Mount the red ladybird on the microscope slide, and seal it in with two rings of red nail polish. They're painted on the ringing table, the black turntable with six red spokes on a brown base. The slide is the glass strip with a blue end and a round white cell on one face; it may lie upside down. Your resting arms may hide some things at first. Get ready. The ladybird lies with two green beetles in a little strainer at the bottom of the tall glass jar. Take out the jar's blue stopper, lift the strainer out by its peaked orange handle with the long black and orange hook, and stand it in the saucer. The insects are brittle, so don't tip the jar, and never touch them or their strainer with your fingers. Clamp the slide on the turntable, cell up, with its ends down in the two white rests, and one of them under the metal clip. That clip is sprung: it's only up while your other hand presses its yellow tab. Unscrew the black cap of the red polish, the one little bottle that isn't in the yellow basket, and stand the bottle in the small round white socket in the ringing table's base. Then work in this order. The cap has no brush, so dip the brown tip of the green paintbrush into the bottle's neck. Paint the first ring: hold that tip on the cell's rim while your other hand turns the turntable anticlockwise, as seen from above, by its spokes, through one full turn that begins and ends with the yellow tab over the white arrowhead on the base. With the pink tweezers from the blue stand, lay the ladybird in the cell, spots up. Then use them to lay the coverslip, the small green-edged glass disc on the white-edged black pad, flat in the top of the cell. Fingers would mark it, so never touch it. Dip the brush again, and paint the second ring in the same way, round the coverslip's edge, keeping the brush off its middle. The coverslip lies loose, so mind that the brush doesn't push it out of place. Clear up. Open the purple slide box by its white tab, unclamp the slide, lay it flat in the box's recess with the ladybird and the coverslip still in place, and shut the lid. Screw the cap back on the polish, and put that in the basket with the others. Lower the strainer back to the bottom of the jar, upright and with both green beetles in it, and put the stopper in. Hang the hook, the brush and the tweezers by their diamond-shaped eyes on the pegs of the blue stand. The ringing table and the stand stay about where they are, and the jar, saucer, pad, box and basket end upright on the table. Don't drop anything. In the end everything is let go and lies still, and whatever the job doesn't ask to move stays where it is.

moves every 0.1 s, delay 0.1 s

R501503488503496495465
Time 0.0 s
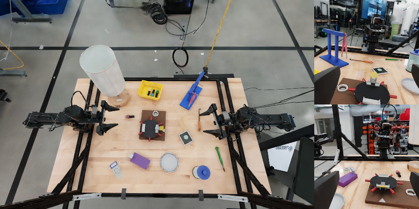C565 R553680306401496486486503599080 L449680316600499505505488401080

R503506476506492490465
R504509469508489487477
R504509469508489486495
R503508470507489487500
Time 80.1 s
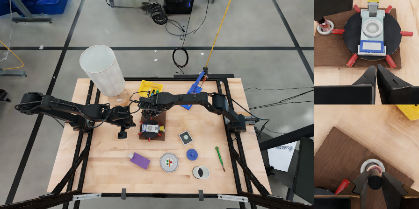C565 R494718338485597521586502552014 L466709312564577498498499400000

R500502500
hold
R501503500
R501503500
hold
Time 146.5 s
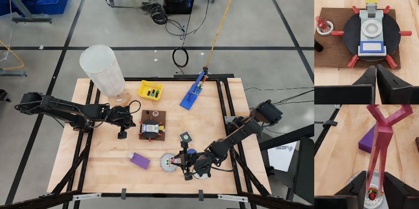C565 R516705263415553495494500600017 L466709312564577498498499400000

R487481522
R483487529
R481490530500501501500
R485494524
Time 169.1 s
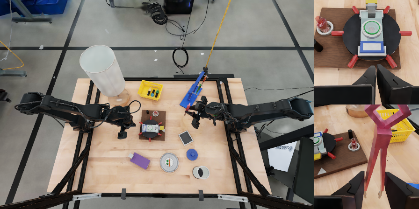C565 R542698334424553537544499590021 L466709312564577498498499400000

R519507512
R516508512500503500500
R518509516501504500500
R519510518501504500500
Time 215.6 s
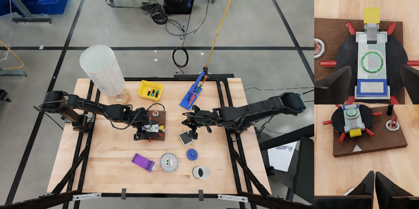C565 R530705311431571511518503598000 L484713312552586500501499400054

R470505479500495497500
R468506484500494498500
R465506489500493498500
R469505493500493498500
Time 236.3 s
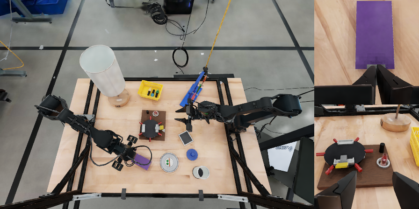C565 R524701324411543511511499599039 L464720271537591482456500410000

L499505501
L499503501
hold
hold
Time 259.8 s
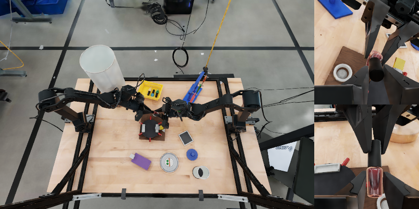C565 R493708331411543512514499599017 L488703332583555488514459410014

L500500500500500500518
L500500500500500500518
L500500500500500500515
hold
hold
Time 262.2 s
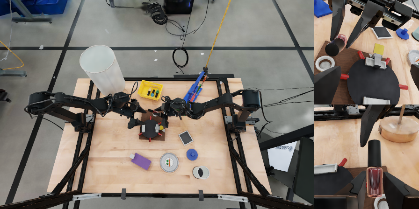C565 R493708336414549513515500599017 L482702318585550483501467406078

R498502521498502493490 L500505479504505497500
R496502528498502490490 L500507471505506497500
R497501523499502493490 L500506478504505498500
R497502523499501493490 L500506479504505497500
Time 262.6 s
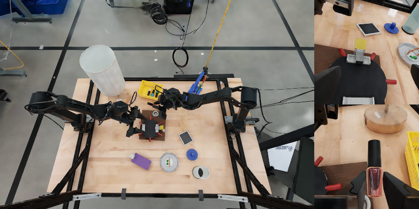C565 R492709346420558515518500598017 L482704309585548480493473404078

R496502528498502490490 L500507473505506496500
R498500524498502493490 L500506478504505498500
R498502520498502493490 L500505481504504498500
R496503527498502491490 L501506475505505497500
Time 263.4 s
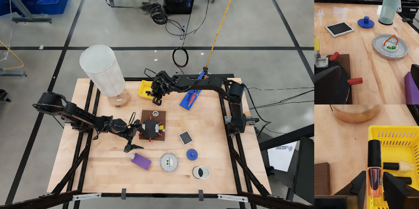C565 R489710367438577514524501597017 L482709286586543471473489404078

R498502524498502492490 L500505479504505497500
R498501518499502494490 L501504484503503498500
R499503511499501496490 L500503486503503498500
R499506506 L500503489503502498500
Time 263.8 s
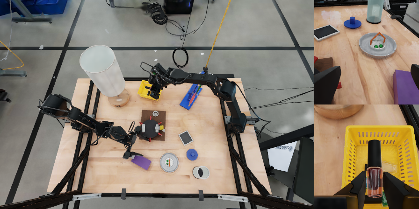C565 R488712375446583514526501597017 L482711279585541469468495406078

R499506504 L500502490502502498500
R500505503500500499490 L500502492
R500504502 L501502494501502500500
R500503502 L501502495
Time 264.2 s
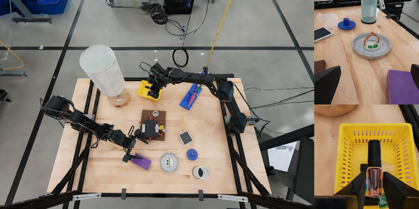C565 R488713376447583514526501597017 L482711276585541468466497406078

R500503503500501499490 L500502495502501499500
R499503502 L499502494
R499503502 L500502495501501499500
R500503502 L500501496
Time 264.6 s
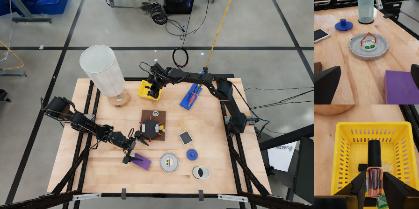C565 R488714377447584514526501597017 L482712274585540467464499407078

R500501502
hold
hold
hold
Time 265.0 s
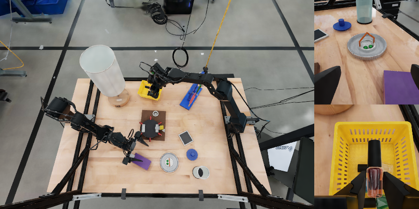C565 R487715377447584514526501596017 L482712274585540467464499407078

hold
R500509500
R501515500
R500515500
R501512501
R500509501
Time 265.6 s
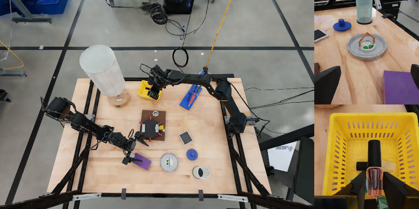C565 R488720377447584514526501596017 L482712274585540467464499407078

R500508500
R500506500
R500506500
R500505500
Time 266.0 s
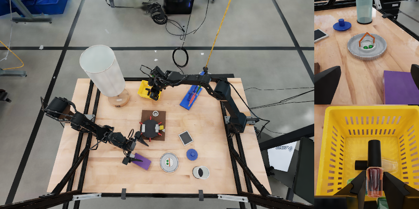C565 R488722377447584514526501596017 L482712274585540467464499407078

R500505500
R500506500
R500504500
R500502500500500499518
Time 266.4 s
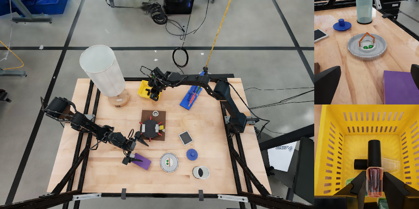C565 R488724377447584514526501596017 L482712274585540467464499407078

R500500500500500499518
R500500500500500500514
hold
hold
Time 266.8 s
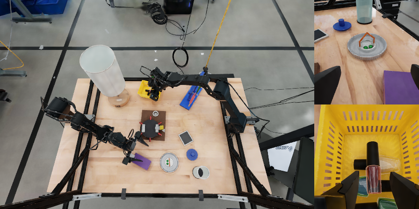C565 R488725377448584514527501596033 L482712274585540467464499407078

hold
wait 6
R501487500
R501474500
R502464501
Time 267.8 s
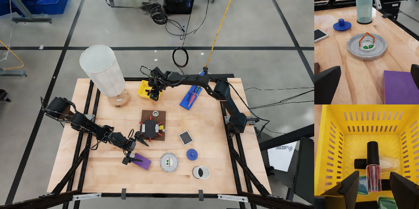C565 R488720377448584514526501596033 L482712274585540467464499407078

R503464500
R518467500500501501500
R531469501499502502500
R541470502499502503500
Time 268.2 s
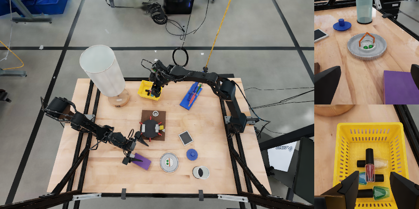C565 R496705378447583514528502596033 L482712274585540467464499407078

R544469501500502503500
R547470501500502503500
R548470502499503503500
R542475501499502503500
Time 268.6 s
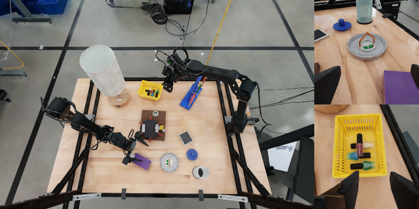C565 R512694379444581516531503595033 L482712274585540467464499407078

R536481501500502502500
R532483500500502502500
R533483501500502503500
R534483500500502503500
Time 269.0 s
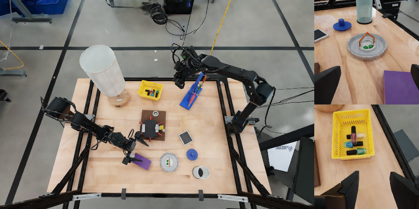C565 R526686379442579517534505594033 L482712274585540467464499407078

R534484500501502503500
R534485499501502503500
R534486499501502503500
R534486499500502503500
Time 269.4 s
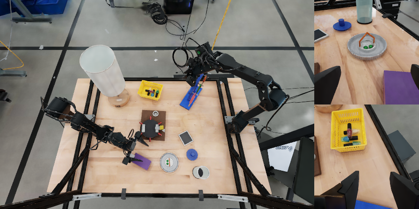C565 R540680379439577520536505593033 L482712274585540467464499407078

R520491499
R521493499501502502500
R528492498501502503500
R537490499501503504500
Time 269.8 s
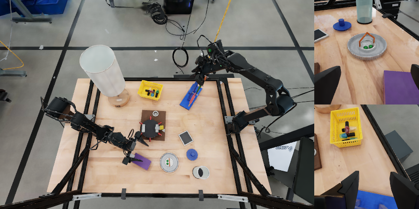C565 R551676379437574522539506592033 L482712274585540467464499407078

R536492497502503504500
R536496497502503504500
R536497496502503504500
R536503496503504505500
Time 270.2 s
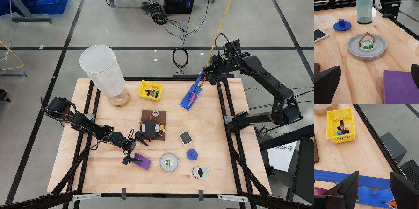C565 R565674378434570526543506590033 L482712274585540467464499407078

R535508496504504505500
R529510497504504505500
R522514497505504504500
R518520497505504505500
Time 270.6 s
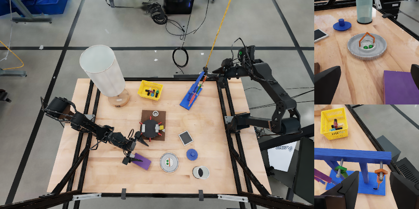C565 R577678376431564534548505588034 L482712274585540467464499407078

R512527500505504504500
R505528501504503504500
R502525501503503503500
R502520501503503502500
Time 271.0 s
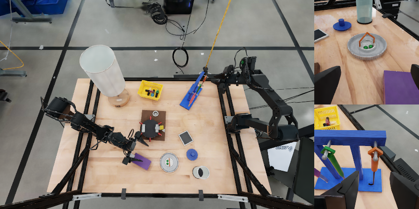C565 R580689376430558541551502586034 L482712274585540467464499407078

R501512501502501501500
R499509501502501501500
R498509501
R498509502
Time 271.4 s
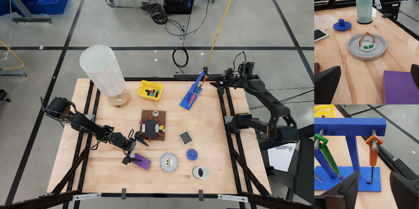C565 R580694377429556544553501585034 L482712274585540467464499407078

R499507502501501501500
R499506501
R499506501
R499505501
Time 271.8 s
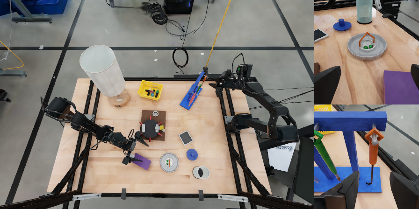C565 R580696377429555545554501584034 L482712274585540467464499407078

R499505501501501500500
R499505501
R500503501
hold
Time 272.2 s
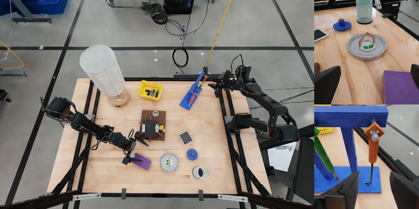C565 R579698377430554546554499584034 L482712274585540467464499407078

hold
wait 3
R493500504
R487500508
R486500509
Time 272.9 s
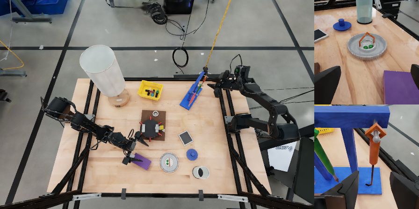C565 R577698379430554546554499584034 L482712274585540467464499407078

R493500505
R494500504
R493500504
R493500504
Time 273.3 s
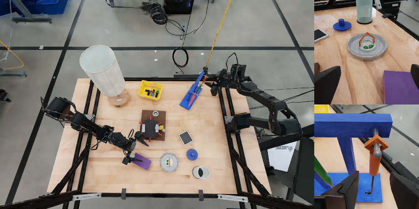C565 R573698381430554546554499584034 L482712274585540467464499407078

R495500504
R496500503
R496499503
R496500503
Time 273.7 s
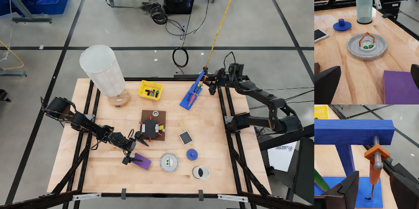C565 R572698382430554546554499584034 L482712274585540467464499407078

R496500503500500501500
R497500502
R499500500500500501466
R499500499500500500466
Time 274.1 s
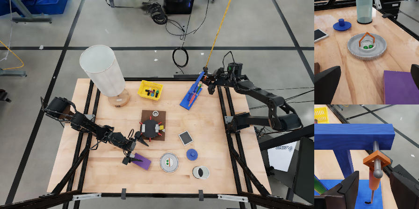C565 R571698383429554546554500584022 L482712274585540467464499407078

R500500500500500500479
R499499500500500500490
R500500500500500500489
R500500500500500500489
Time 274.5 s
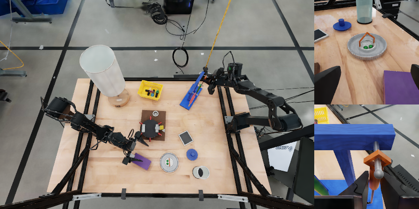C565 R570698383429554546554500584012 L482712274585540467464499407078

hold
hold
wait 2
R499498500
R499497499
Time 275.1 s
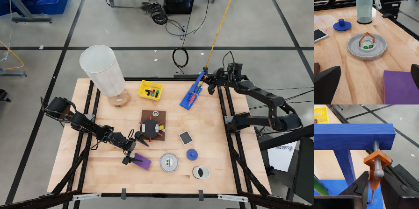C565 R570698383429554546555500584012 L482712274585540467464499407078

R503497497
R507498495
R510500493
R510500492
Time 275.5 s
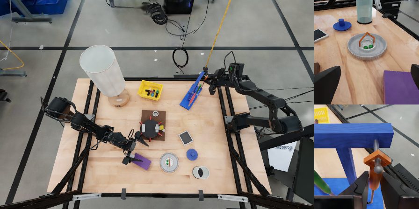C565 R573697381430554546555500584012 L482712274585540467464499407078

R514500486
R517500480500498500490
R505498473500493500490
R491495468500488500490
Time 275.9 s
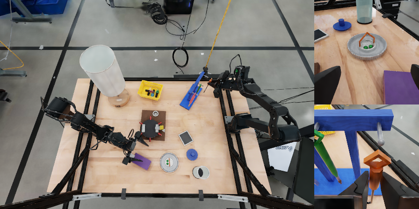C565 R578697374428554544552500586012 L482712274585540467464499407078

R485494467500488500490
R485494467500488500490
R484495467500487500490
R484495467500487500490
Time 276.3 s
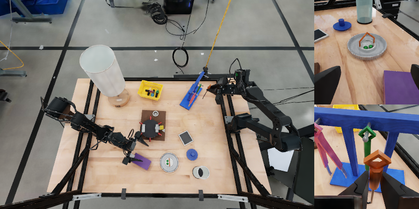C565 R572695361421554530536500593012 L482712274585540467464499407078

R483495467500486500490
R482495466500486500490
R484495469500487500490
R485495470500487500490
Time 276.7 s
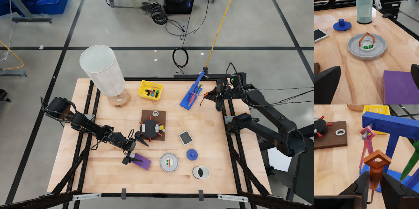C565 R565693348417554514517500598012 L482712274585540467464499407078

R484495468500486501490
R485495471500487501490
R485496471500487500490
R483495469500486500490
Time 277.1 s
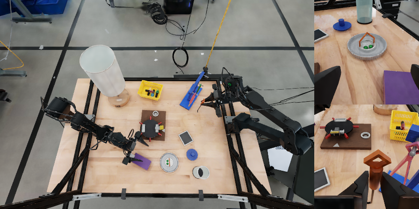C565 R559691336416554499499500600012 L482712274585540467464499407078

R485496472500488500490
R485495472500487500490
R483496470500486500490
R485496473500487501490
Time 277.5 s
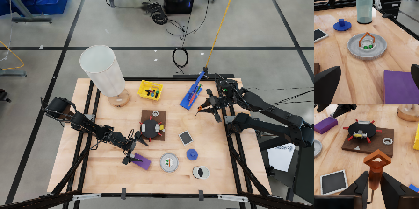C565 R553689324418554482479500598012 L482712274585540467464499407078

R485496474500487501490
R484496471500485500490
R486496475501488500490
R486497475500488500490
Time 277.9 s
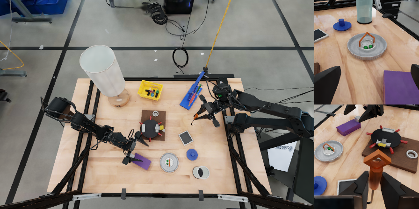C565 R547688313422553468462500592012 L482712274585540467464499407078

R483497472500485500490
R486497476500487501490
R486497476500487500490
R483497472500485500490
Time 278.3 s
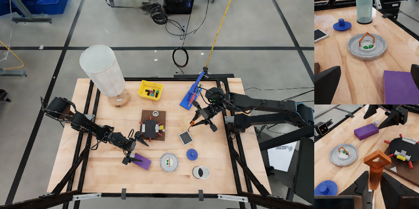C565 R541687304429554455446500584012 L482712274585540467464499407078

R487497478500488501490
R487498478500487501490
R483498473500484500490
R487497479500488500490
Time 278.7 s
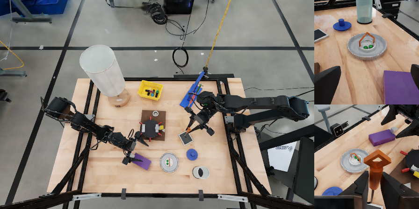C565 R534686293441553440429500570012 L482712274585540467464499407078

R487498480500488500490
R483498474500484501490
R488498480500488501490
R488498481500488500490
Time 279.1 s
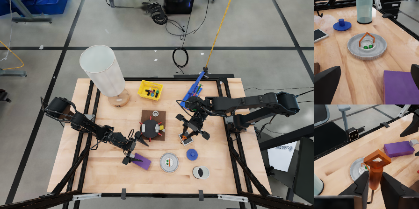C565 R530685286451553431418499558012 L482712274585540467464499407078

R483499477500484500490
R480498471500480501490
R480498472500480501490
R480499473500480500490
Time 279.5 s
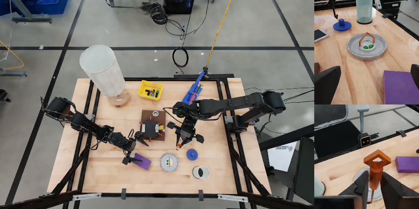C565 R522685276468553421407500537012 L482712274585540467464499407078

R482500475500481500490
R488500485500488500490
R490500488500490501490
R489500488500490501490
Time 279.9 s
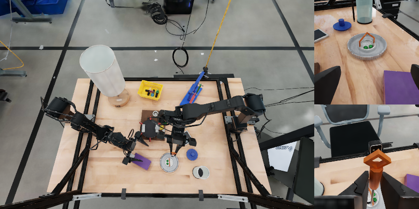C565 R516686269484553417402500518012 L482712274585540467464499407078

R490500488500489501490
R492500491500492500490
R494500493500493500490
R494500494500494500490
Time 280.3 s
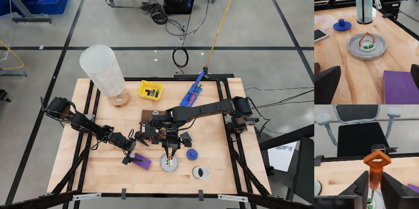C565 R512686265496553416400499504012 L482712274585540467464499407078

R496500495500495500490
R496500495500496500490
R497500496500496500490
R497500496500496500490
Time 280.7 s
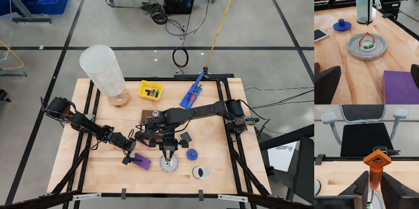C565 R511686264501554416400500499012 L482712274585540467464499407078

R497500496500497500490
R497500496500497500490
R498500498
hold
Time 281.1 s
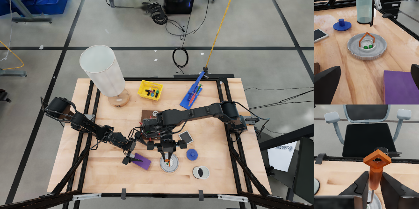C565 R510686262504554416400499495012 L482712274585540467464499407078

hold
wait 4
R500505500500503499490
R501511501501505497490
R500519501501503498490
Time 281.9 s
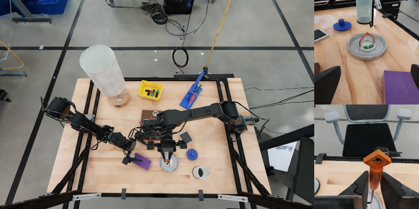C565 R510688263502554416400501498012 L482712274585540467464499407078

R500524501
R503522500
R505519500
R509509500
